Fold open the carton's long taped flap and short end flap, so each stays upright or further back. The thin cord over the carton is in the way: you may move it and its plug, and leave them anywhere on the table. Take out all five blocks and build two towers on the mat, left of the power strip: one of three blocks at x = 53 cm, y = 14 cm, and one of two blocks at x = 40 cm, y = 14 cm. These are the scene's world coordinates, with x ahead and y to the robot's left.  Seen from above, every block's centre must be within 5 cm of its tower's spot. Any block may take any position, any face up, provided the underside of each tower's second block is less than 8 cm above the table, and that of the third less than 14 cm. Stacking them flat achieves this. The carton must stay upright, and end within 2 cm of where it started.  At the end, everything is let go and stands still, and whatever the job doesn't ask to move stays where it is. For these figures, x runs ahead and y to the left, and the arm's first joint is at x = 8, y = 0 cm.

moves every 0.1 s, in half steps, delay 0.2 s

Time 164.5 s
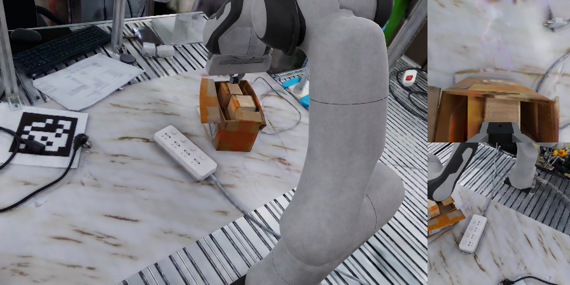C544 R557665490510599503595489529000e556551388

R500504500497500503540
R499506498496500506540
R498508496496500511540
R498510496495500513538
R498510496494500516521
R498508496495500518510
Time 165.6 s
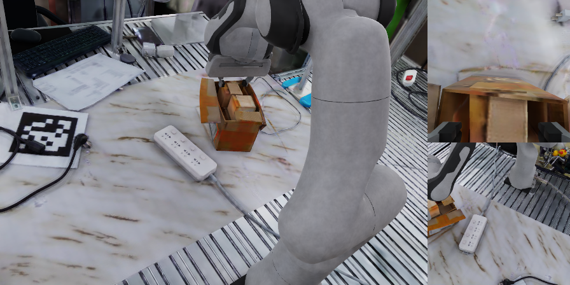C544 R557667488504600501596495528066e558551389

R496518502498498510500
R497520503498498510500
R498524505499498507500
R499524507499498507500
R500526509499498507500
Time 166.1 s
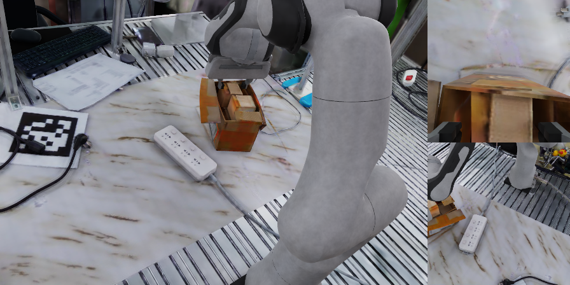C544 R557669487503600500596497529066e559551389

R500526509499498507500
R501528511499498507500
R501528511501498506500
R499530512501498506500
R499528512501496506500
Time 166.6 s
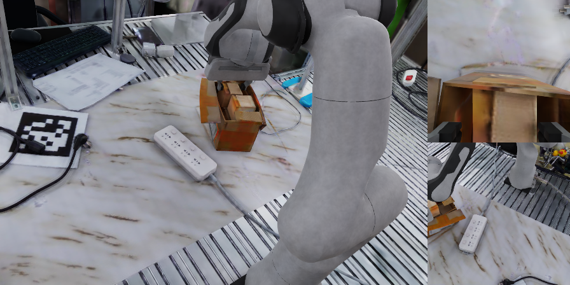C544 R556670486503600499596497528066e559551390

R500526513499496507500
R501524513499498507500
R501524513499498507500
R501524513499498507500
R501524513499498507500
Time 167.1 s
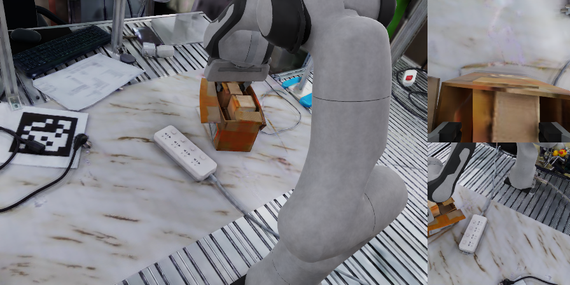C544 R556670486503600500596497529066e559551390

R501524513
R500524513
R499524512
R499524512
R499524512
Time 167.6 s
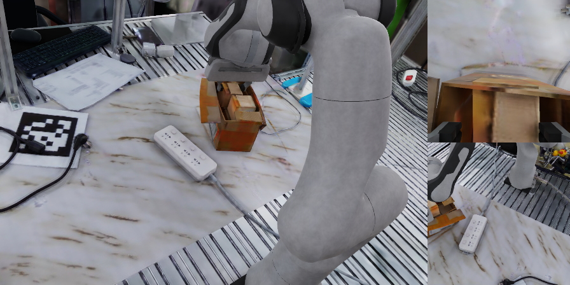C544 R556670486502600500596499529066e559551390

R499524512
R499524512
R501516511
R502510510
R502502510
R504494509
R506494513
R507492515
R507492515
R508494516
R503498516
R502502514
R500508513
R498512514
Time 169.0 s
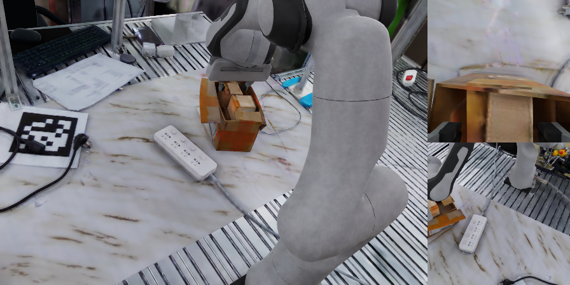C544 R558670487501600500596498528066e559552390

R497514512
R495518513
R494522511
R494524511
R497520512
R498516514
R499514516
R499512516
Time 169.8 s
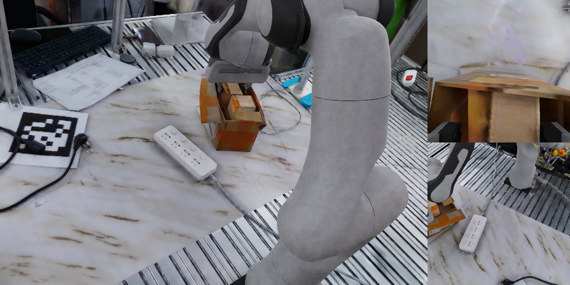C544 R557672486502600499596499529066e559552391

R499510516
R499510516
R500508515
R499506512
R501504506
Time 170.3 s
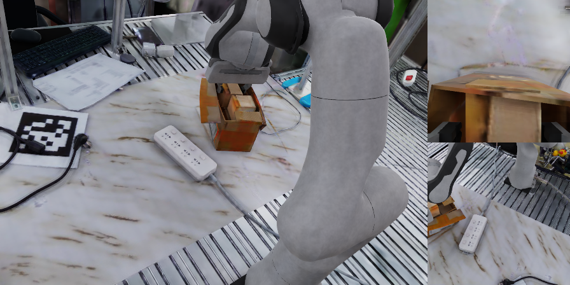C544 R557673488500600500596500529066e559553391

hold
hold
R504498498
R503498497
R503498497
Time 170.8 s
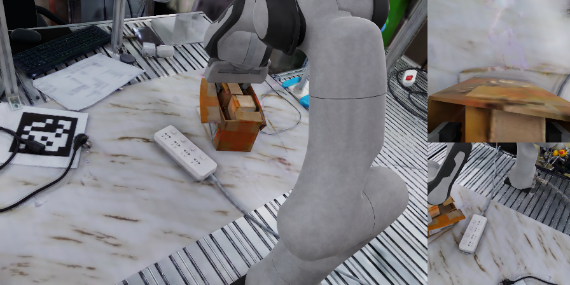C544 R556673489500600500596500530066e559554392

R503498497
R503498497
R503498497
R503498497
R503498497
R503498497
R501498497
R501498497500500500494
R501498497500500500494
R501498497500500500489
R496492495500500500489
R491492495500498500494
R491492495500498500494
R491492495500498500494
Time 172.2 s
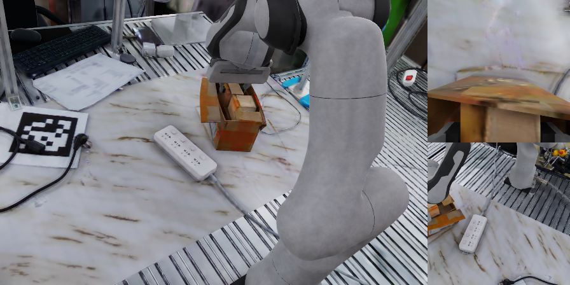C544 R558673489500600499596501529057e559554393

R491492495500500500504
R491492495
R491492495
R491492495
R491492495
R494492496
R497492497
R499494498
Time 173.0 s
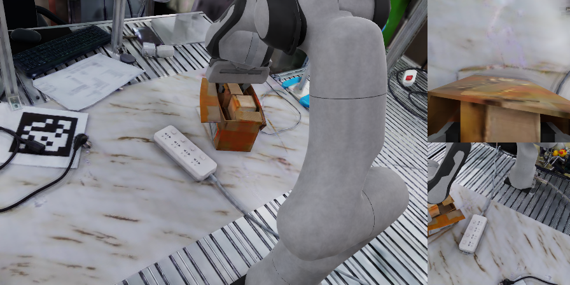C544 R557673488499600499595501530057e559554392

R504496498
R505498497
R505500497
R503500497
hold
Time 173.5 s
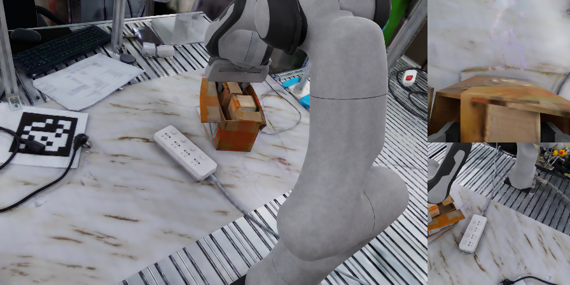C544 R557672489499600499595501530057e559554392

hold
hold
hold
hold
hold
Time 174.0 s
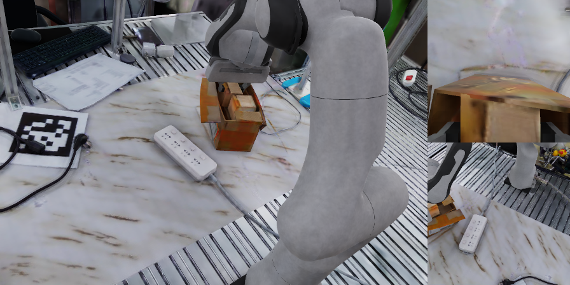C544 R557672488499600499596501529057e559553391

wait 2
R503494497
R503486492
R504468489
R505452487
R505426487
R504406485
R481388478497494499500
R461380472497490499500
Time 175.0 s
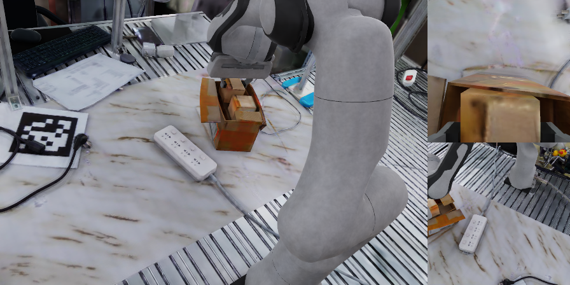C544 R557664487500600501596500529057e560549387

R435410464498486501500
R417444459498484501500
R412478457497482499500
R435500468497486497500
R435506468497484497500
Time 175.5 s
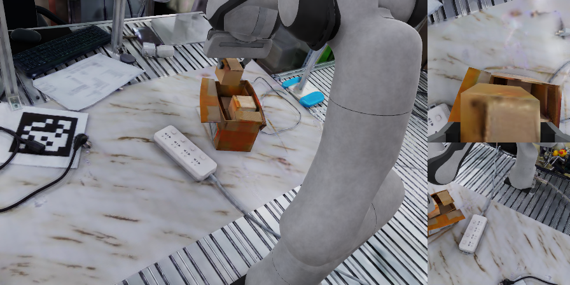C544 R548648483499600501593500536057e562541378

R433504469497482499500
R423500467497480499500
R439496473498484501500
R438498465500484500500
R438500456500482500500
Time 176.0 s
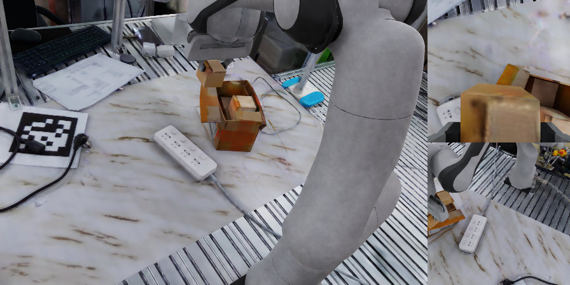C544 R532649476500600500589500546057e559540375

R434504447500480500500
R445502457500484500500
R449508451503484501500
R453512445503484501500
R450518435503480501500
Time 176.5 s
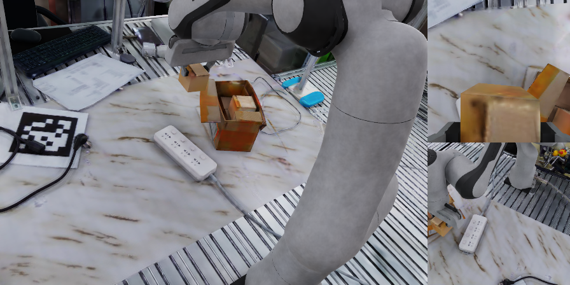C544 R521650467500600499583501555057e558539371

R460514448503484501500
R462516442503484501500
R464518437503484501500
R465522428503482501500
R471516443501486502500
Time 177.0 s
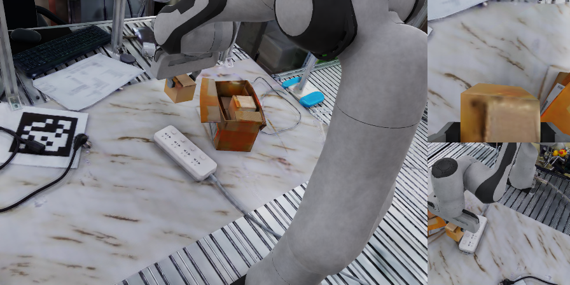C544 R513654456501600499577500563057e557538368

R470518439501484502500
R469518437503484501500
R466522430503480501500
R471516443503484501500
R470518439503484501500
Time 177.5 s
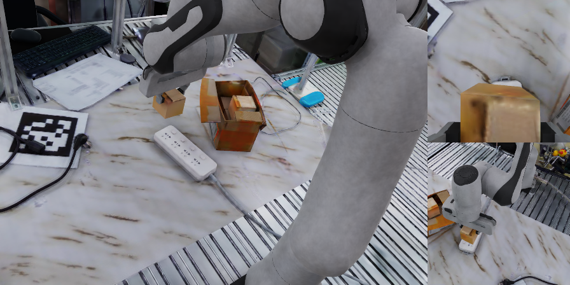C544 R507658443501600499570500571057e557536364

R469518437503484503500
R464522431503482503500
R470516445501486502500
R469518442501486502500
R468518440503484501500
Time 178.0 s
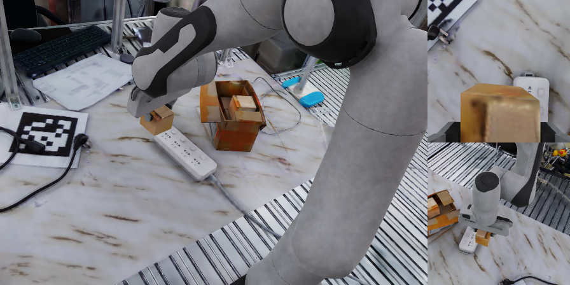C544 R501664430501600499562501578057e555536361

R463522434503482503500
R470516445503486501500
R467522443501486502500
R467526443501484502500
R463532440501482502500
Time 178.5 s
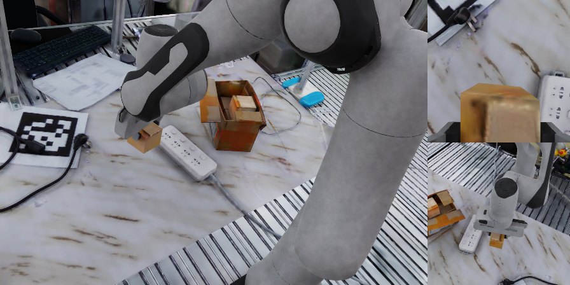C544 R496668417501600499555501584057e553536359

R466554450503480501500
R471568465503480501500
R475576483503482501500
R482580499502486499500
R485576511500490500500
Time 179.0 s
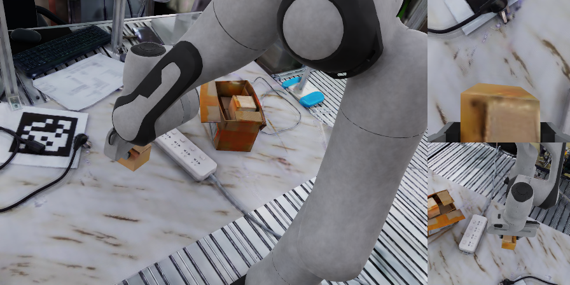C544 R491674406500600499546501589057e550537358

R486566517500492500500e455542545
R482556519498494501500
R481542522
R480536524
R480534524
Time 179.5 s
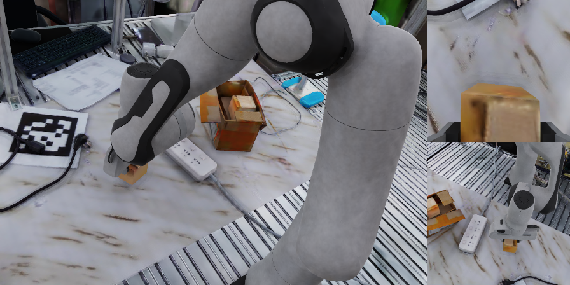C544 R492683404501600499543500590057e545541361

R480534524
R481538522
R482540524
R482538524
R482532524
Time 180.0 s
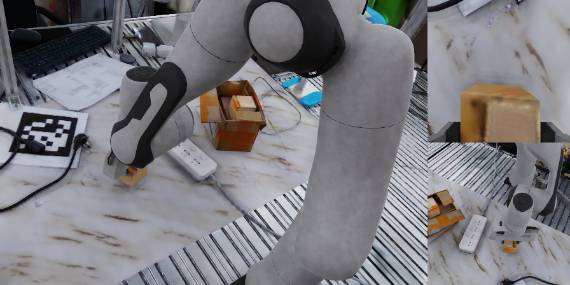C544 R492685404501600500543500590057e543542363

R480528524
R480524523
R481522522
R481522522
R485520520
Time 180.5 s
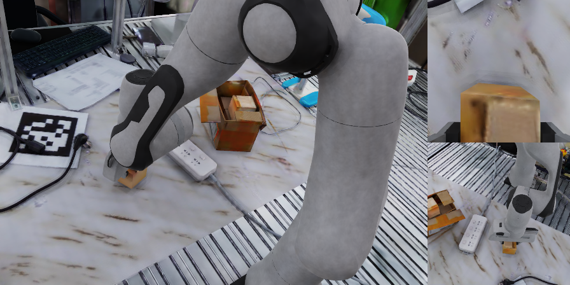C544 R491686405501600500543500590057e542544364

R490518516
R493512508
R496504502
R500498496
R504498494
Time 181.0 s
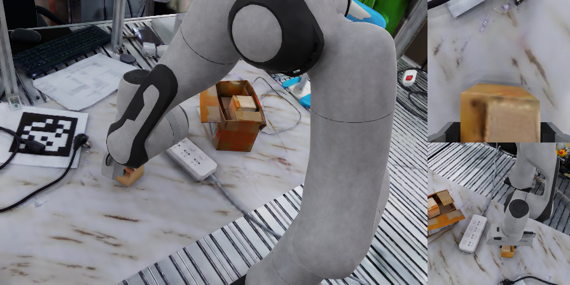C544 R489689408500600499542501591057e540546367

R504498494
R504498494
R504498494
R504498494
R504498494
R504498494
R504498494
R504498494500500500519
R504498494500500500519
R504498494500500500515
R500496500
R500494504
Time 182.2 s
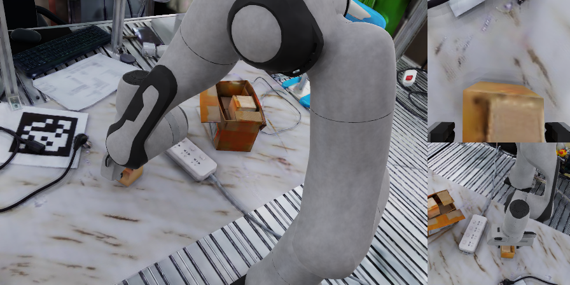C544 R489690407501600499541501591078e540546367

R498492505
R500492504
R500494504
R500494504
R502494504
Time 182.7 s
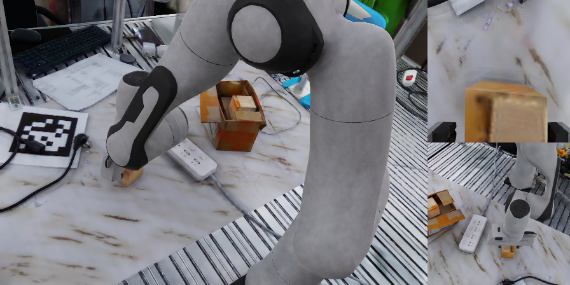C544 R489690407500600499541501591075e540546366

R502496504
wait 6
R501484497
R501470497
R504446500
R508428503500498500500
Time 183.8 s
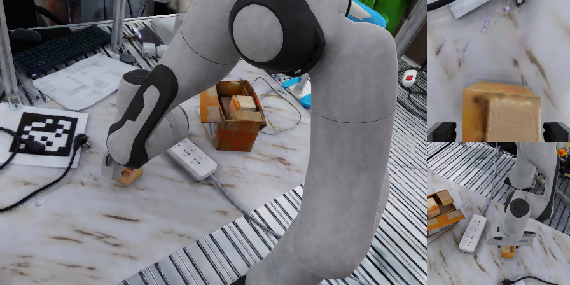C544 R489688407500600500541501591075e541545365

R527402516500490500500
R546382532502482499500
R565384560501476497500
R579392585501472497500
R577418595501474497500
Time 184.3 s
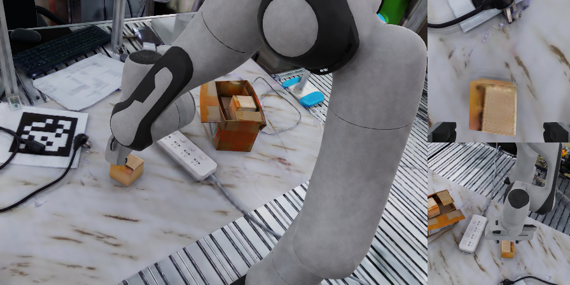C544 R492673411499600499537501593075e550538361

R570442593501476497500
R556462589501478497500
R534480564502482495500
R527480567502484495500
R527478573502482495500
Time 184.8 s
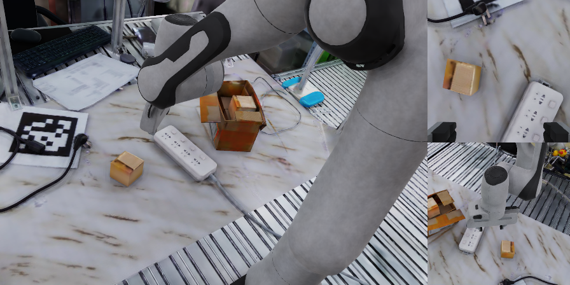C544 R505661427498600499526501597075e561533359

R533472586500480496500
R528478575500484496500
R534478579500484496500
R535478581500484496500
R539478590500482496500
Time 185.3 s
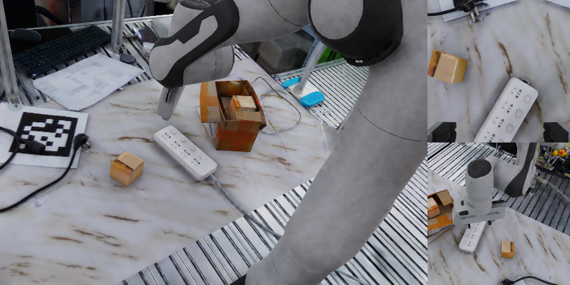C544 R511656437498600499518501598075e564533361

R530484574500484496500
R537488575500484496500
R544494577500482496500
R554496583500482496500
R542500571500486496500
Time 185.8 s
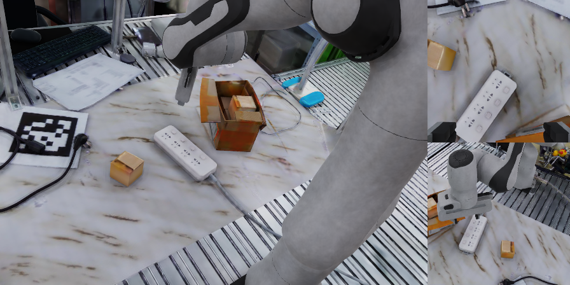C544 R518651448498600500510500600075e566533362

R548506570499486494500
R554510570497484495500
R565512574497480495500
R552514564497484495500
R559518561498486496500
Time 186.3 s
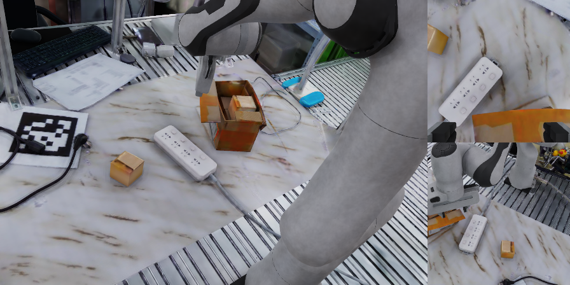C544 R529648457498600500501500600075e568533365

R563520559498484496500
R573522559498482496500
R557520553498486496500
R562522553498488496500
R565522554499486498500
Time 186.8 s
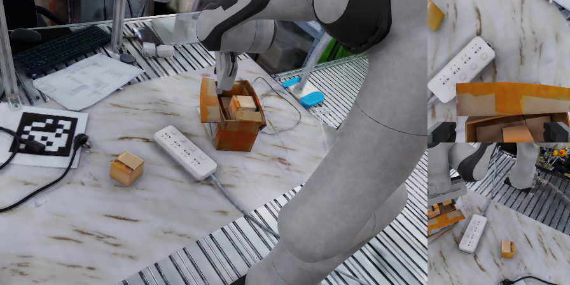C544 R542649464499600500493499600075e570534367

R574524556497484499500
R558524550497486499500
R561530551497488499500
R556536549497488499500
R553538548499488498500
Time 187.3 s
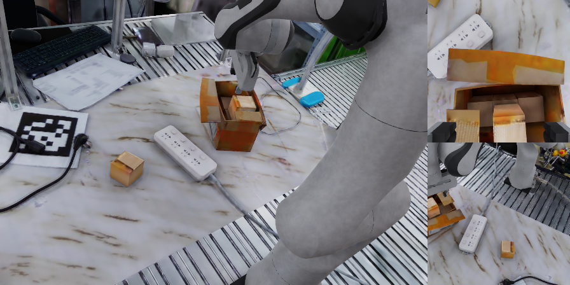C544 R555650469499600500486500599075e572535370

R548538546499490498500
R534542541499494498500
R524544537
R514544535
R511544534
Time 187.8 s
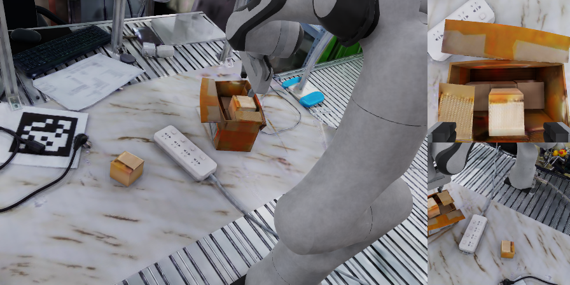C544 R563653471499600499482501598075e573536374

R509540533
R511538533
R511538533
R511536533
R508532532
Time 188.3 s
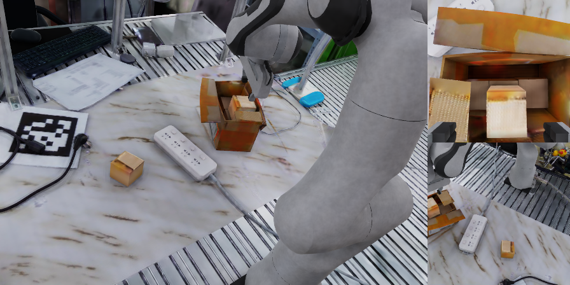C544 R565657472500600498481501598075e572538377

R505528531
R503524530
R503520530
R501520526
R499516518
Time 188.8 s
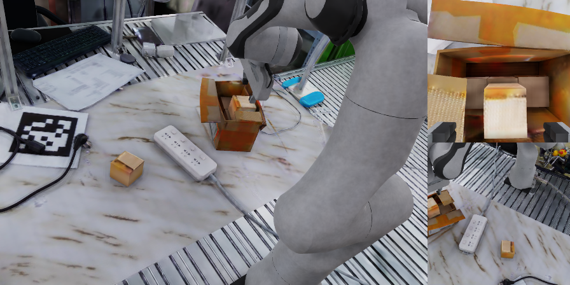C544 R566659474500600499481501598075e572539379

R498510510
R497504503
R497496499
R500492496
R499492494
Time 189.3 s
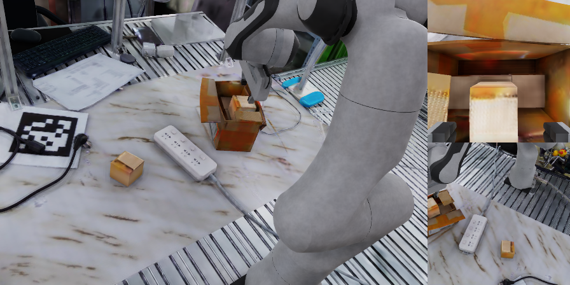C544 R566662477500600499480501598075e571542382

R501492493
R501492493
R501492493
R501492493
R501492493
R501494493
R500496491
R500498491
R500500491
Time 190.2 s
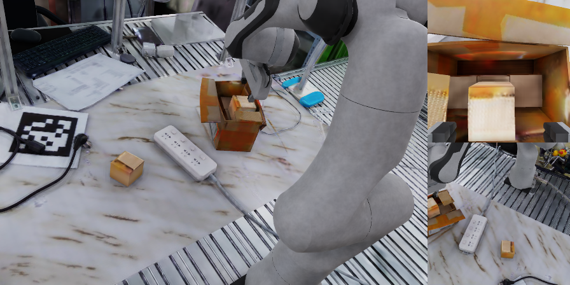C544 R566661477500600500480500598075e571541382

R501502493
R500502496
hold
hold
hold
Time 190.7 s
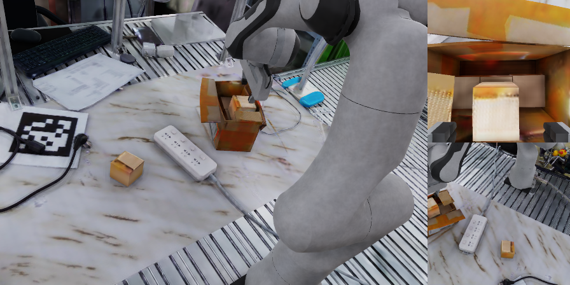C544 R566662476500600499480501598075e571541381

hold
R500512500
R500524500
R501536497
R500546500
R502550504
R502550510
R502548514
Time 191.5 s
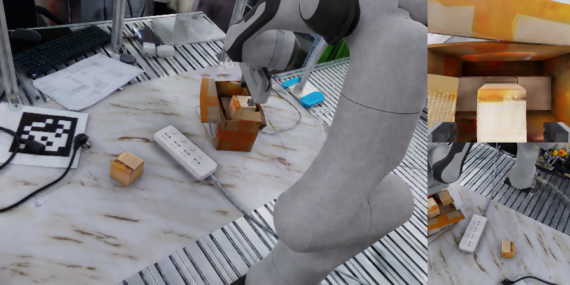C544 R566664473499600499480501598075e571541381

R503546516
R503544516
R501542517
R501538517
R501538517
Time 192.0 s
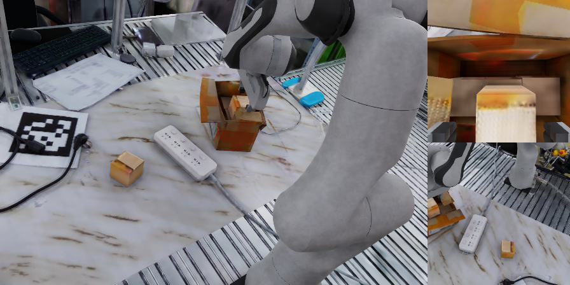C544 R566669473500600498480501598075e571542383

R501544517
R501544517
R501544517
R501544517
R501544517
R501544517
R501544517
R501544517
R501544517
R501544517
R501544517
R501544517
R501544517
R501544517
R501544517
R500500500500500500500
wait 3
R500488504
R498478510
R498466514502500499500
R498458519
R499466516
R500478513
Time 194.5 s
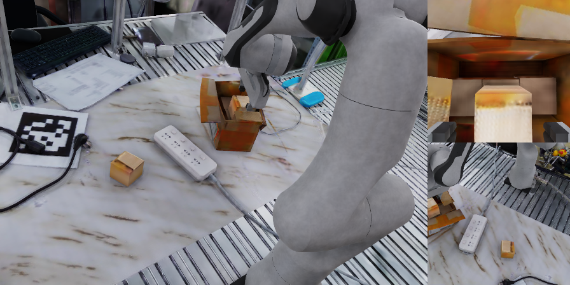C544 R566666474499600500480500598075e571542383

R502490510
R504498509499500494500
R504502509499500494500
R504502509
R502504508
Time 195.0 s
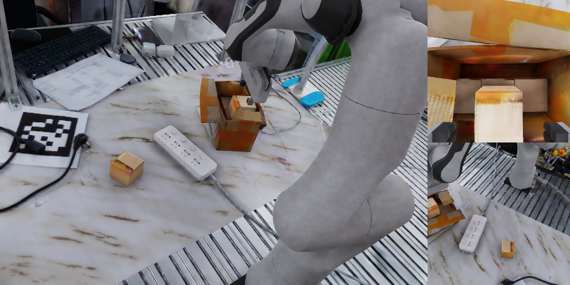C544 R565662475498600500480499598075e572541381

R499504507
R498506505
R497508503
R499508503
R501508502
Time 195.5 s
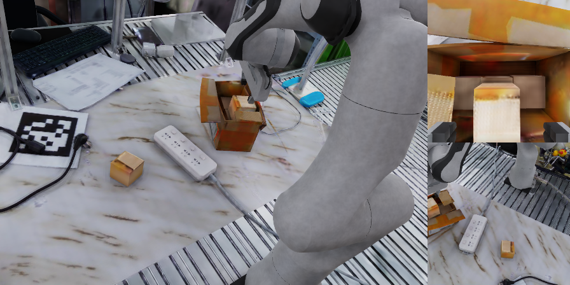C544 R566662475500600500480500598075e571541381

R502504504
hold
hold
hold
hold
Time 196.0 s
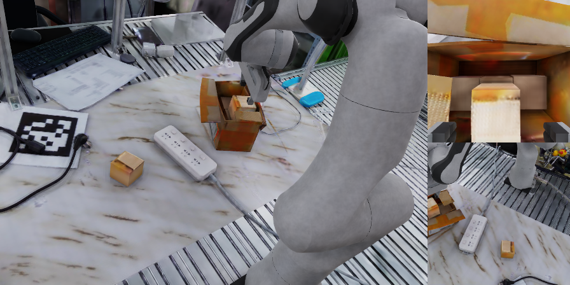C544 R566663476500600500480500598075e571542382

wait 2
R500510496
R501522493
R503532492
R502540490
R501540493
R500536491
R498530492
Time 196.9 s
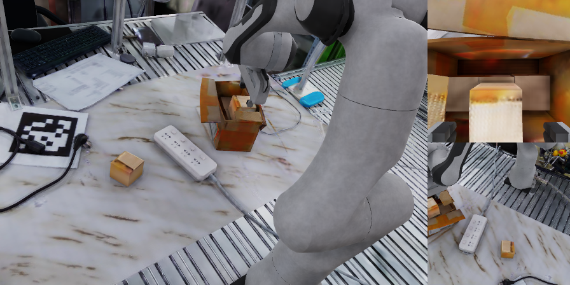C544 R566667475502600499480501598075e570543383

R497526493
R495524494
R495524494503500505500
R495526494503500505500
R496526495503500505500
